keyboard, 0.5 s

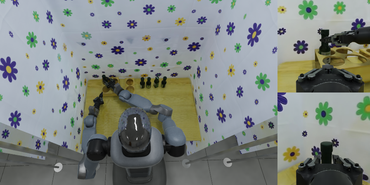R -326 1269 793, -67 21 71, 73 0 69, 30. L -341 1314 671, 18 21 96, 98 0 -18, 0. Camera 1382, -1 89 45, 100 1 0

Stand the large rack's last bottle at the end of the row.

R> d3 r53 s4 x30 L> d1
